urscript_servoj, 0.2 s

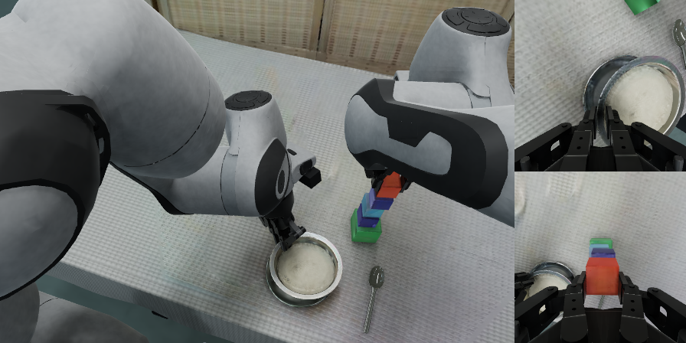R joints 3 -11 16 -143 4 132 -44, 425 -103 206, 0 0 -100, 25 -97 0, 33. L joints 1 0 -28 -157 -38 150 -8, 322 53 71, -15 -26 -95, -48 -83 30, 11. Camera -5 1 812, 52 17 -84, 32 -95 1
servoj([0.0559, -0.1914, 0.2777, -2.4948, 0.0733, 2.3096, -0.7638]) # right
rq_move(156) # right
servoj([0.0228, -0.0042, -0.4914, -2.7425, -0.6575, 2.6243, -0.1386]) # left
rq_move(222) # left

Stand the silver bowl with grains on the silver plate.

rq_move(254) # right
servoj([0.0251, -0.0237, -0.4930, -2.7567, -0.6579, 2.6228, -0.1426]) # left
rq_move(255) # left
